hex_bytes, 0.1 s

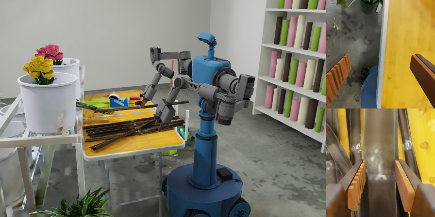R -149 692 1955, -48 86 -19, -26 8 96, 26. L -29 676 1545, -39 92 7, -34 -21 91, 55. Camera 838, 0 34 94, 100 0 0

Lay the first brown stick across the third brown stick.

82C7C88317E3801831B7E8008008008008008002E1
